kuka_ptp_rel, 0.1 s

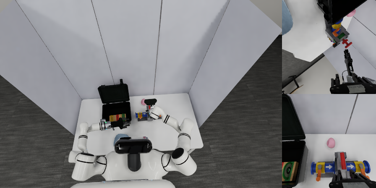R joints 51 97 -124 -84 33 75 57, 475 -129 210, 50 4 -86, 7 -100 -1, 29. L joints -21 -106 84 59 75 82 -222, 349 68 270, 21 -94 -25, 82 3 58, 43. Camera -125 -44 1376, 56 -1 -83, -4 -100 -2

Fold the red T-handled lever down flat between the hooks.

R: PTP_REL {A1 0.04, A2 0.18, A3 -0.16, A4 0.89, A5 -0.06, A6 -0.74, A7 -0.28}
R: GRIP(29.8)
L: GRIP(43.5)
